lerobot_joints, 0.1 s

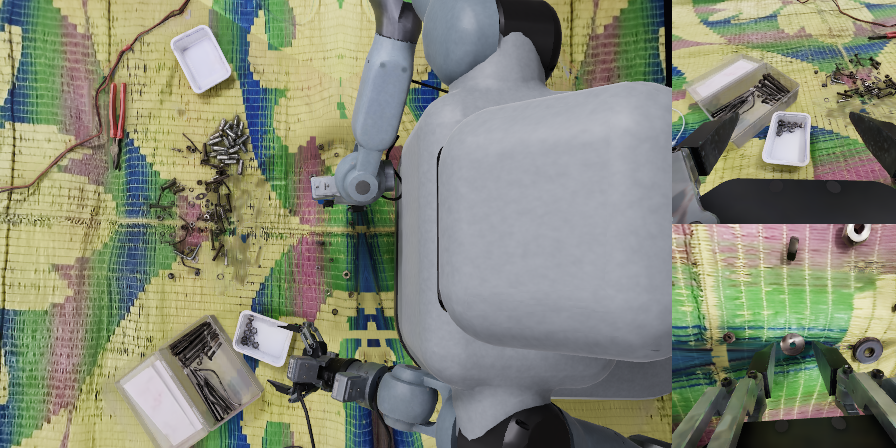R joints -50 50 -53 102 99 -17 63, 131 -120 13, 0 0 -100, 9 -100 0, 38. L joints 116 -72 -28 -123 -10 15 -2, 292 202 223, 79 -14 -59, -18 -98 -1, 101. Camera 174 20 1358, 0 -6 -100, -100 0 0
{"right_j1.pos": -50.3, "right_j2.pos": 49.9, "right_j3.pos": -52.8, "right_j4.pos": 101.7, "right_j5.pos": 98.5, "right_j6.pos": -17.0, "right_j7.pos": 62.7, "right_grip.pos": 38, "left_j1.pos": 115.6, "left_j2.pos": -72.1, "left_j3.pos": -28.2, "left_j4.pos": -123.3, "left_j5.pos": -10.1, "left_j6.pos": 14.6, "left_j7.pos": -2.4, "left_grip.pos": 100}

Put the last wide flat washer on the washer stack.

{"right_j1.pos": -50.4, "right_j2.pos": 49.9, "right_j3.pos": -52.8, "right_j4.pos": 101.7, "right_j5.pos": 98.5, "right_j6.pos": -17.0, "right_j7.pos": 62.7, "right_grip.pos": 36, "left_j1.pos": 115.6, "left_j2.pos": -72.1, "left_j3.pos": -28.2, "left_j4.pos": -123.3, "left_j5.pos": -10.1, "left_j6.pos": 14.6, "left_j7.pos": -2.4, "left_grip.pos": 100}
